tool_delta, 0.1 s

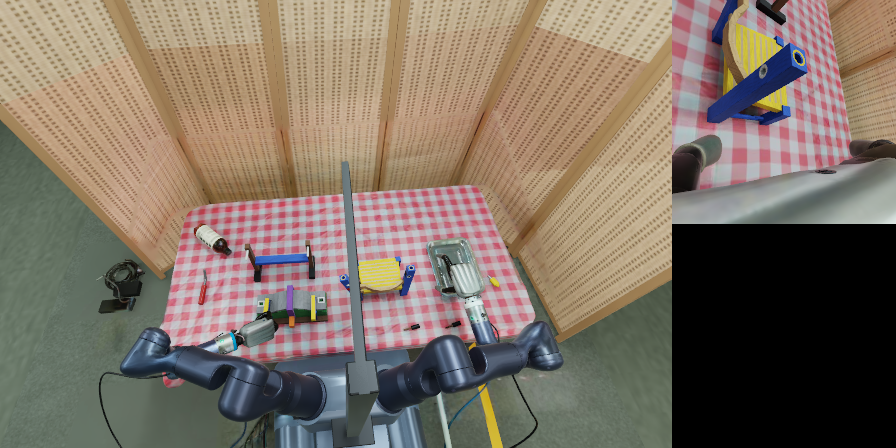R 322 1072 532, -68 55 49, -1 -67 74, 96, tips -15 68 141, -24 151 148, -30 76 98, -43 78 82, -58 81 72. L -272 1177 408, -3 77 63, 100 0 5, 13, tips -4 93 112, 16 107 144, 17 78 90, 32 83 76, 51 85 69. Camera 1282, -2 83 56, 100 2 0

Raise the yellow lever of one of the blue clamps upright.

L506501498500500500495
